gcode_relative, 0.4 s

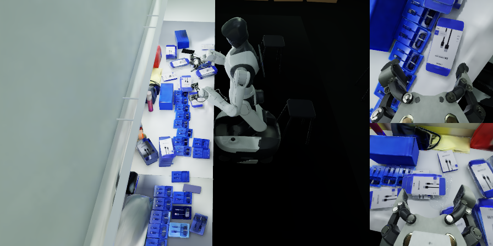R 461 -244 204, 81 13 -57, 16 -99 0, 120. L 391 99 118, 41 -49 -77, -85 -51 -12, 120. Camera 324 2261 2208, 5 -66 -75, -100 -7 -1

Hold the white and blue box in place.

T2 G91 G1 X-9.7 Y-20.7 Z-34.1 A2.6 B2.2 C-8.7 S120.2
